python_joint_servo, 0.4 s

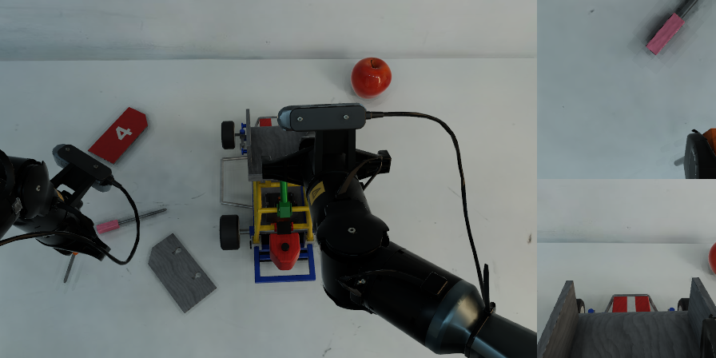R joints 45 102 -78 -78 40 92, 441 -42 242, 92 4 -40, 5 -100 1, 5. L joints -2 98 -71 6 55 23, 364 297 104, 19 9 -98, -49 -85 -17, 11. Camera 97 23 684, 53 0 -85, -1 -100 0
right.servo_j([0.792, 1.777, -1.356, -1.356, 0.704, 1.610])
right.gripper.move(0.005)
left.servo_j([-0.039, 1.705, -1.233, 0.110, 0.965, 0.399])
left.gripper.move(0.011)

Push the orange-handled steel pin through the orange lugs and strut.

right.gripper.move(0.000)
left.servo_j([-0.018, 1.708, -1.247, 0.008, 0.968, 0.291])
left.gripper.move(0.000)
